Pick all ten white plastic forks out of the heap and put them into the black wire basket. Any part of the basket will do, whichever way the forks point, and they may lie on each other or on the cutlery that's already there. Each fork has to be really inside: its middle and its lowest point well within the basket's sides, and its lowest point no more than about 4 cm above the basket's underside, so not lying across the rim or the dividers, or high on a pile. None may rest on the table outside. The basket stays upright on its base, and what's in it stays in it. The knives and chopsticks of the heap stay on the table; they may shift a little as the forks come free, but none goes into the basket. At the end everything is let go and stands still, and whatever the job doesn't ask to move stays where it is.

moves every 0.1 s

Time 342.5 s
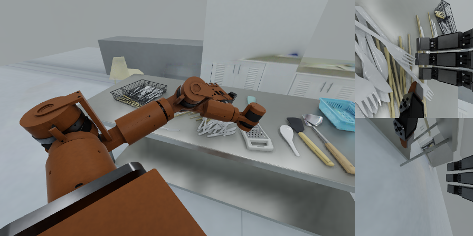C535 R657686220539580545429495571114e564646154 L549620447496600505407494537013e503565371 E553535

L500486500
L500486500
L500490500
L500496500
hold
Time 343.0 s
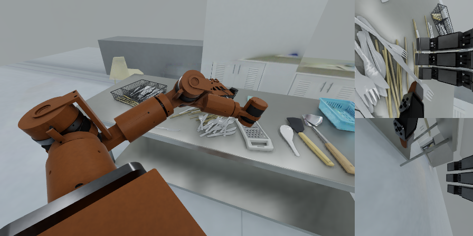C535 R657686220539580545429495571114e564646154 L549615448496600505407494537013e502561372 E553535

hold
hold
L497497505e497497503
L490488520500500502500e491492510
L479477540499500505500e482485518
L465467557498500506500e472477526
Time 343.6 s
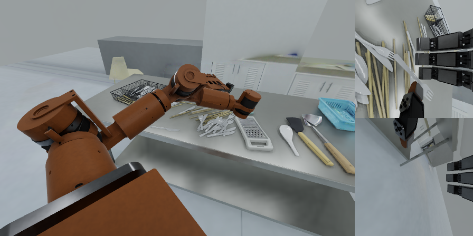C535 R657686220539580545429495571114e564646154 L543609459491600503408490537013e496557377 E553535

L451460568497499507500e462472530
L436456574495499509500e454471531
L422456576494500510500e443470532
L411460572493500510500e437473528
L400469565491500509500e431478524
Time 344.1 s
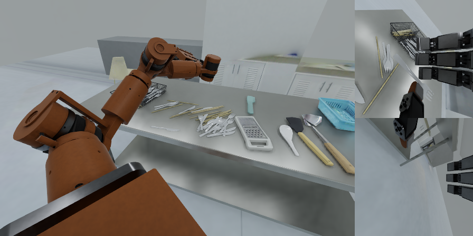C535 R657686220539580545429495571114e564646154 L503587498472596493411477538013e469543393 E553535

L396481556490501509500e427485519
L400493545489503508500e429493514
L404508534488504507500e431500509
L416518524489506506500e437506504
L428527516490506504500e444512501
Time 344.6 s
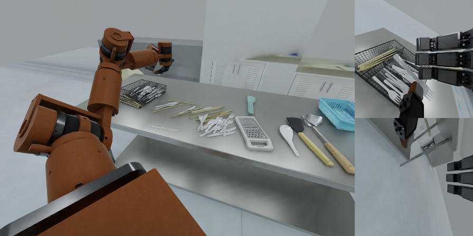C535 R657686220539580545429495571114e564646154 L453589517456587477418472550013e434541399 E553535

L445529509491506503500e455514499
L459530505492506502500e464515498
L473524502495505500500e474512497
L485516500497503500500e484508498
L494506500e494504499
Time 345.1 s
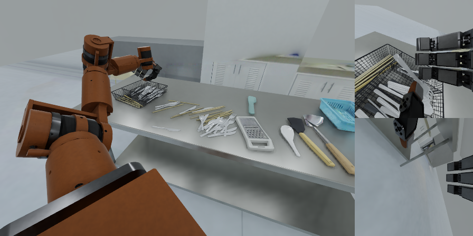C535 R657686220539580545429495571114e564646154 L437601519451582472424475560013e419547398 E553535

hold
hold
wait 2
L501506500
L501512500
L499514500
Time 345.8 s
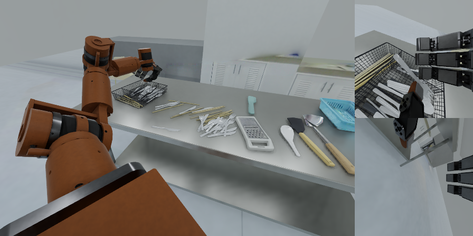C535 R657686220539580545429495571114e564646154 L437604520451582472424475560013e419548399 E553535

L499514500
L500513500
L500511500
L500510500
L500509500
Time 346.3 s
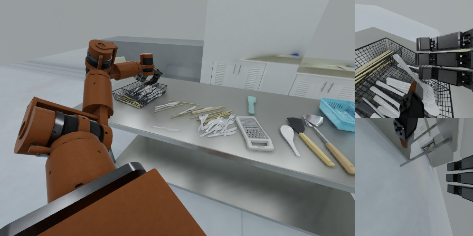C535 R657686220539580545429495571114e564646154 L437610520451582472424475560013e420550399 E553535

L500505500500500500513
L500501500500500500513
hold
hold
hold
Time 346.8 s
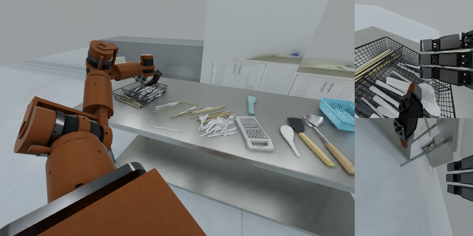C535 R657686220539580545429495571114e564646154 L437611520450582472424475560025e420551399 E553535

hold
L500495500
L500488500
L500486500
L500485500
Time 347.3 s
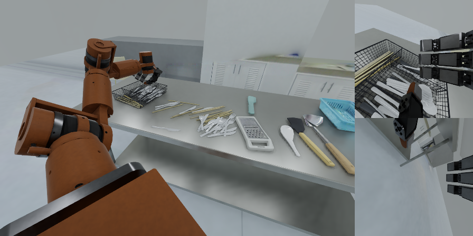C535 R657686220539580545429495571114e564646154 L437606520451582472424475560025e420549399 E553535

L500486500
L500489500
L500495500
hold
hold
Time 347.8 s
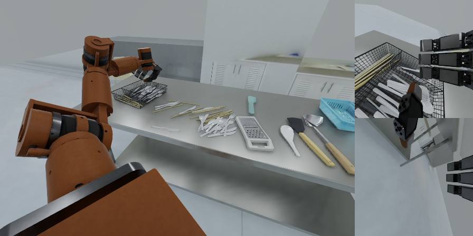C535 R657686220539580545429495571114e564646154 L437603520451583472424475560025e420547399 E553535

hold
L503499500501500499500e501499500
L512495497501498498500e507494501
L524489494501497496500e517488501
L537484490502495494500e525483501
L548483484503493493500e535480500
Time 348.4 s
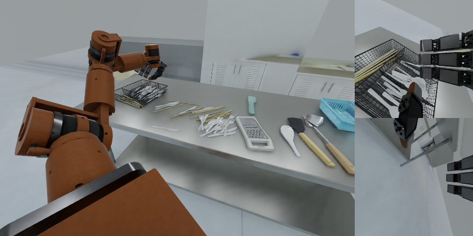C535 R657686220539580545429495571114e564646154 L449597516459587471419480554025e428542398 E553535

L559485478504493493500e543478498
L570486471505493492500e552478495
L577491462505492492500e559481491
L580498453506491492500e565486486
L581507445507492492500e568491481
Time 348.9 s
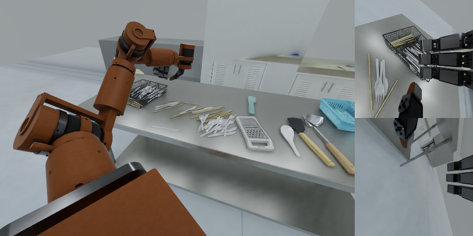C535 R657686220539580545429495571114e564646154 L488593496479595476409490539025e457533393 E553535

L577515437507492493500e569497476
L574519430507493494500e570503470
L566524424508493496500e567509466
L556527421509494497500e562515463
L545527421510495498500e555517460
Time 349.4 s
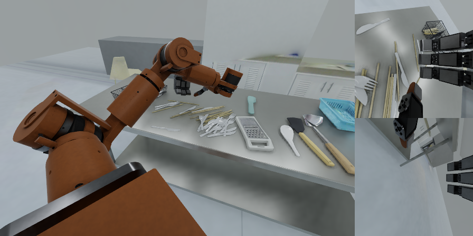C535 R657686220539580545429495571114e564646154 L520604462492599487404495527025e489535379 E553535

L535527424509496499500e548519460
L526523429509497500500e540519461
L518519438508499500500e531517465
L510515449507499500500e523514471
L506511462505499501500e516512478
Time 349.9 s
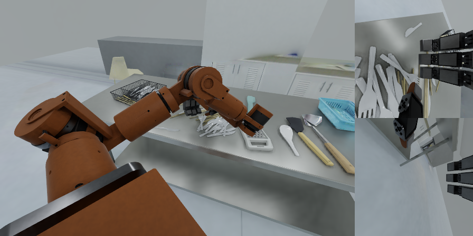C535 R657686220539580545429495571114e564646154 L532616425494600503402493520025e508544359 E553535

L504506478503500501500e509507487
L502502492e503502495
hold
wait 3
L497503495499498500507
L495506490498496500507
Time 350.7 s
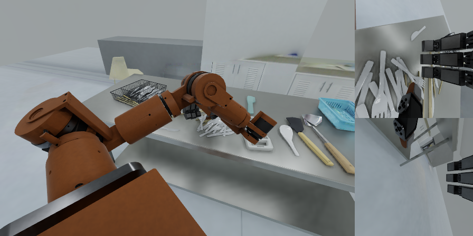C535 R657686220539580545429495571114e564646154 L532617420493600505402492518032e511547356 E553535

L494507489498496500500
L494507489498496500500
L497504494e498507506
L497504493499497500500e498508506
L495505491499496500500
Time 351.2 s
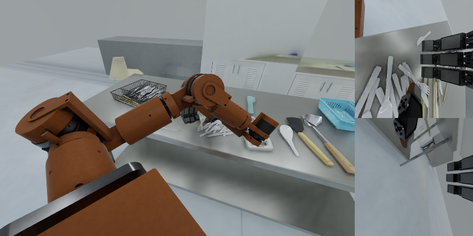C535 R657686220539580545429495571114e564646154 L530620415493600502401493512032e511549357 E553535

L494506489498496501500
L494507489498496501500
L497504493
L499507498
L500512500
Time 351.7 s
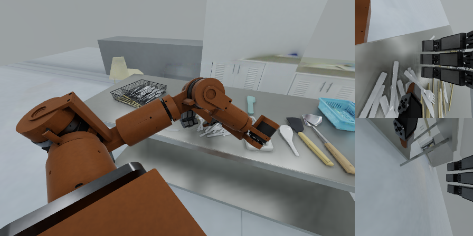C535 R657686220539580545429495571114e564646154 L528623412492600499401492508032e511552357 E553535

L500509500
L500505500
L500502501500500500495
L501501501500499500495
L501501501500500500496
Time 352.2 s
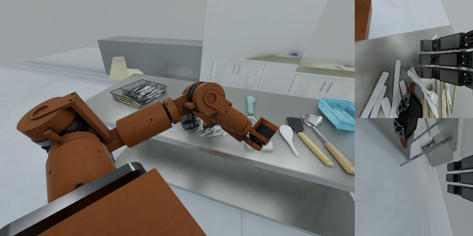C535 R657686220539580545429495571114e564646154 L528625412492600499401492507027e512555357 E553535

L500501500500500500495
L500501500500500500496
L500501500500500500494
Le498503505
L500500500e498502505
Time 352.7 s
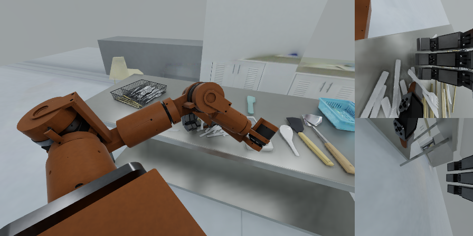C535 R657686220539580545429495571114e564646154 L528626412492600499401492507015e511555357 E553535

L500498500
L500497500
L500494500
L500491500
L500489500
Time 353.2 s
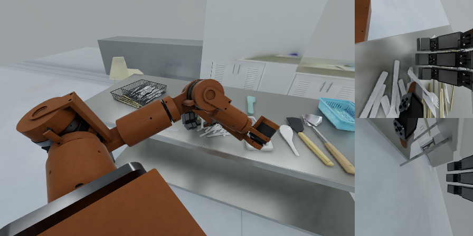C535 R657686220539580545429495571114e564646154 L528623412492600499401492508015e511553357 E553535

L501487500
L501486500
L500486500
L500486500
L500486500
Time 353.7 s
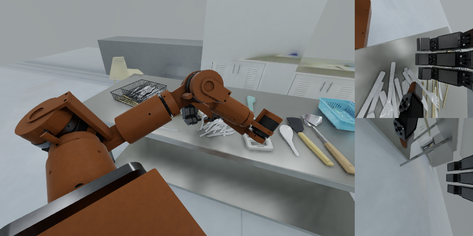C535 R657686220539580545429495571114e564646154 L528616412492600499401492507015e510547357 E553535

L500491500
L501497500
hold
hold
hold
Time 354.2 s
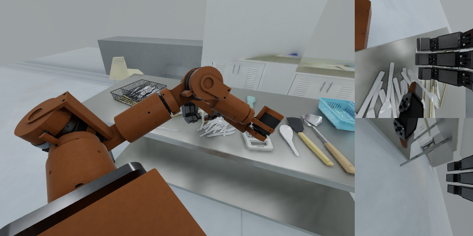C535 R657686220539580545429495571114e564646154 L528614412492600499401492507015e509545358 E553535

L499497506e497498504
L497489523501501499500e492492511
L492477545502502499500e483483519
L485466566503503499500e474476527
L475457580503504500500e464471532
